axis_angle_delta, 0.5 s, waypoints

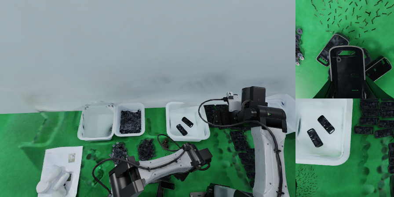R 274 -273 307, 49 1 -87, -1 -100 -1, 98. L 124 -41 113, 13 19 -97, -70 -67 -23, 30. Camera -55 77 884, 62 -2 -78, -4 -100 -1

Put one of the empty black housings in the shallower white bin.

right position: 0.0 0.0 0.0; gripper: 9.8
left position: 0.5 -0.3 2.3; rotation: -0.92 -0.27 -0.30 3.5; gripper: 0.0
